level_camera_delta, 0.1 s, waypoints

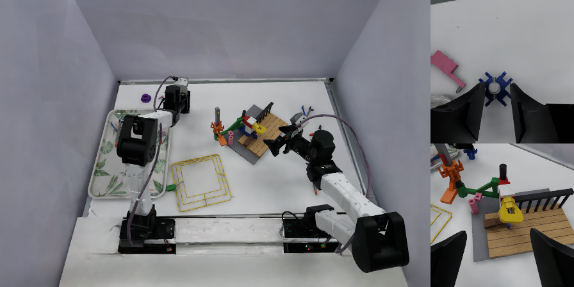R 223 768 483, -65 16 75, 76 0 65, 82. L -147 891 733, 15 49 86, 98 0 -18, 33. Camera 959, 0 87 50, 100 0 0

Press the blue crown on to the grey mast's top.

R500500500500500499501 L497504502499500500501
